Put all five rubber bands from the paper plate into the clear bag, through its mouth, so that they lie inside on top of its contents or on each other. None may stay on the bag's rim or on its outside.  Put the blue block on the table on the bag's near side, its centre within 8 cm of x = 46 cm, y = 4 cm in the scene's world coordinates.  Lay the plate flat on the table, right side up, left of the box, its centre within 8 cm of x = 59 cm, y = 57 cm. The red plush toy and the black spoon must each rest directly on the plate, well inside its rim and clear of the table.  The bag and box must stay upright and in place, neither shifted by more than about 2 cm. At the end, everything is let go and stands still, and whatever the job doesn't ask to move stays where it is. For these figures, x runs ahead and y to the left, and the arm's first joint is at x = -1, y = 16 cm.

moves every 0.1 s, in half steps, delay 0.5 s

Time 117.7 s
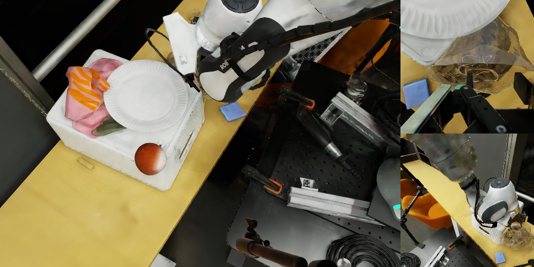C566 R499680388478592533470462587054e570543312

R427428540506462508500
R450456527503476505500
R469482511500486500500
R484500500499494498500
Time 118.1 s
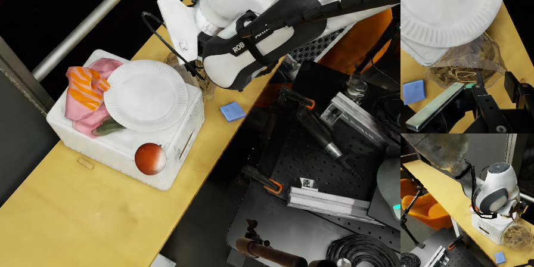C566 R494664386470590531462459583029e579536310

R489508495
R490508498
R492508500
R493506502
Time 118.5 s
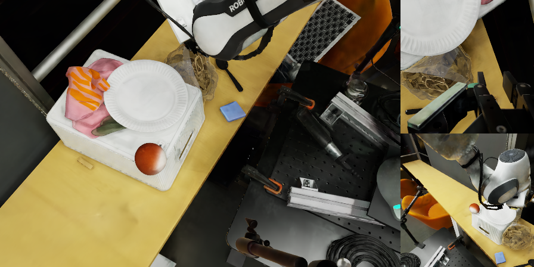C566 R485653392460587529451453573028e584534316

R495506505
R495506505
R497506505
R499506506
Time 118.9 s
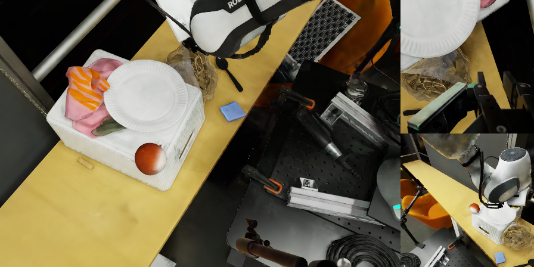C566 R484652391460587528449453573028e584534317

R501504504
hold
hold
hold
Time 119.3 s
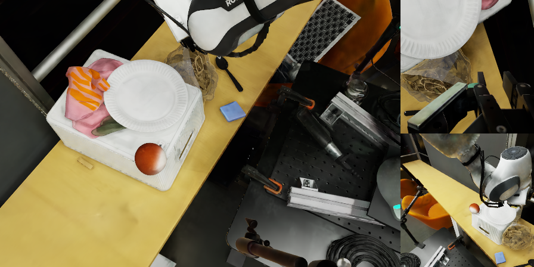C566 R484652391460588527449454573028e584534317

hold
hold
hold
hold
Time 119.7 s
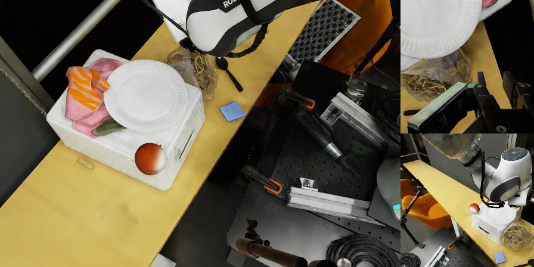C566 R483653391461588527448455573028e583535317

hold
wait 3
Re502500500
R501502502500498500500e500500502
R502506507500494498500e497504505
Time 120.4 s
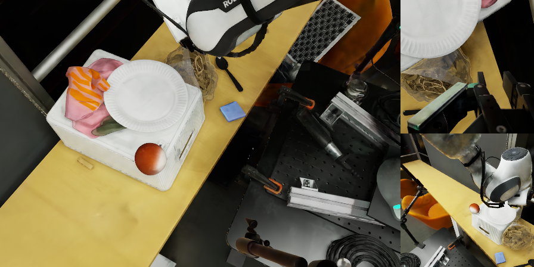C566 R483653392461588527449454573028e583535317

R503512513499490494500e492508508
R502518519498486489500e485512511
R500526527499482485500e478518515
R498532534498478483500e472524520
R496538540498474483500e465528524
R496542542496470483500e462534528
R493546544496466483500e459538531
R492548541494462484500e457542535
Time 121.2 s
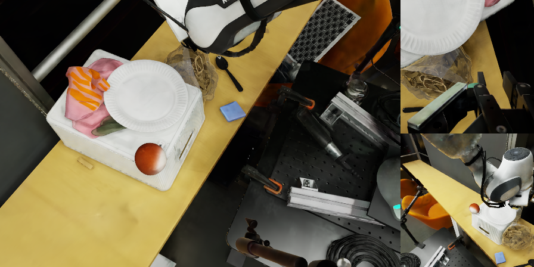C566 R484654392462589526445456571028e582535317

R488550540492458484500e456546537
R487552538491454487500e455550541
R485552537490450489500e455554542
R483554535489446493500e456558545
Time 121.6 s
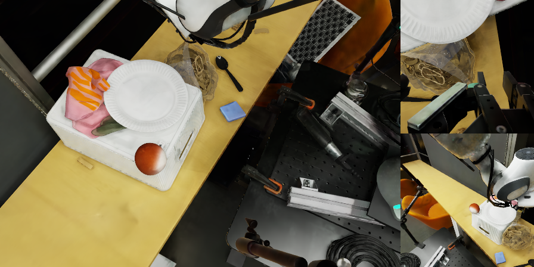C566 R485658396466592520433462564028e579537320

R480554532487444495500e457562549
R477552527486440499500e459566552
R475550525485438504500e460568554
R472548522486436509500e464572555
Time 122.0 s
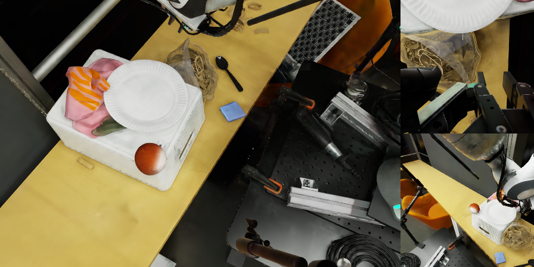C566 R485664400470595510419470550028e575542323

R471546520486434513500e465574557
R471544518487434519500e469576558
R470540513486434523500e473580559
R470536511487434528500e477582560
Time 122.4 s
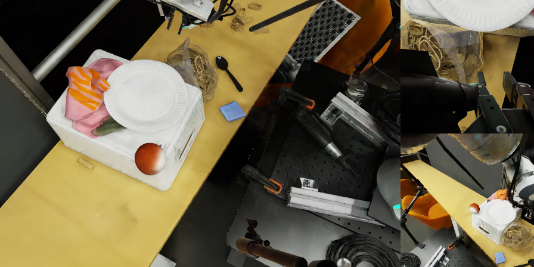C566 R483669402472596495407474528028e570548329

R471532509488434532500e480584559
R471528507489434536500e483584560
R474524506491436539500e488586559
R476520505492438541500e490586557
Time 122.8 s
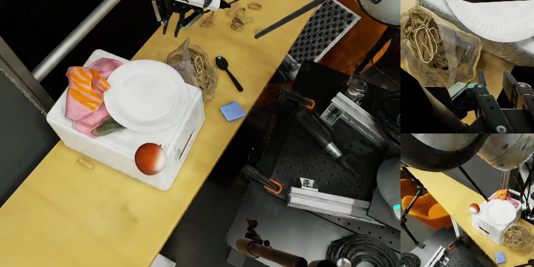C566 R479673402469593478405468499028e566556335

R479516503493440544500e495584556
R481514502493444546500e497584555
R485512503495446546500e502582552
R489510502495450546500e504582550
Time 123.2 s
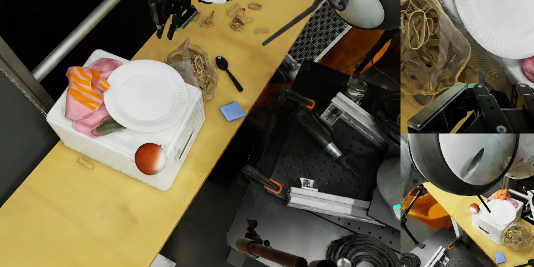C566 R475675400465585460417452471028e564565341

R493508502497454545500e505578547
R497506503497458545500e508574543
R499506504498462543500e509570539
R503506505499466539500e509566537
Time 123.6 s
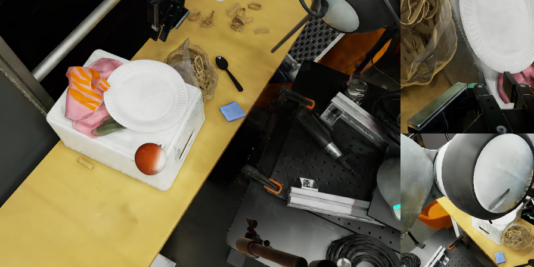C566 R471674397460574446443434452028e563573347

R504508507500472535500e510562533
R506510508499476531500e511556531
R508510508500480525500e510550527
R510512511499486520500e511544523
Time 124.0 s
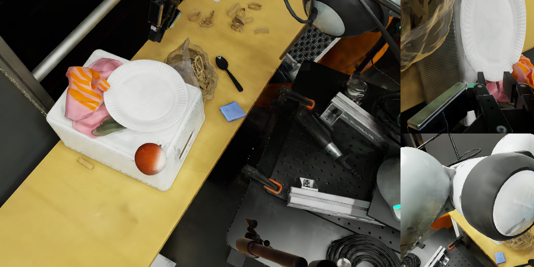C566 R469672395459564436469423444028e563580351

R509514513499490514500e509536521
R511516515500494508500e508530516
R510518517
R510518517
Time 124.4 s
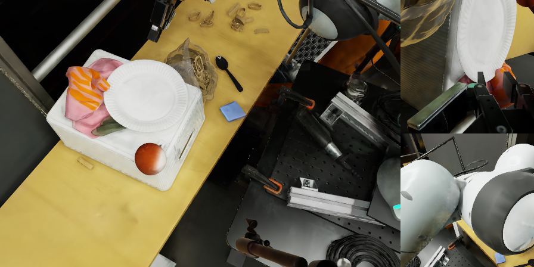C566 R469670393458555428496419441028e564586355

R511518515
R513518515
R511518513
R508512510
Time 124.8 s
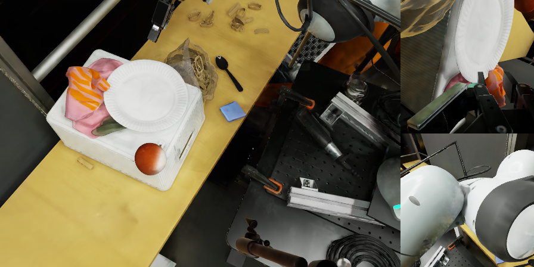C566 R469669393458552425505419441028e565588356

R503506505
hold
R495496497
R495496497
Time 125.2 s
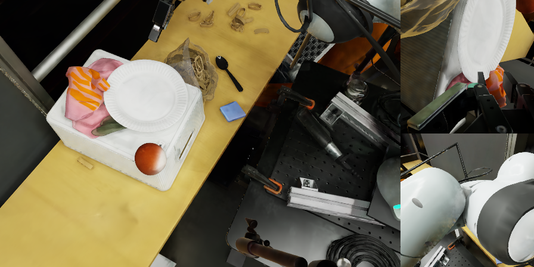C566 R469670394458552425506419441028e565590357

R497498497
hold
hold
hold
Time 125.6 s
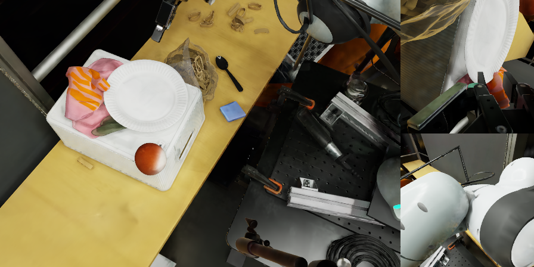C566 R470672395458551425506419441028e566591358

hold
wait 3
R507528498499502496500
R514554493498504491500
R515570489498504491500
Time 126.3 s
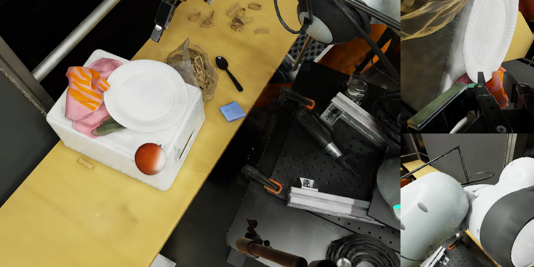C566 R470671395458551425506419441028e565592358

R510576486500504492500
R502554490501504494500
R493538488
R487528485
R484522482
R482520481
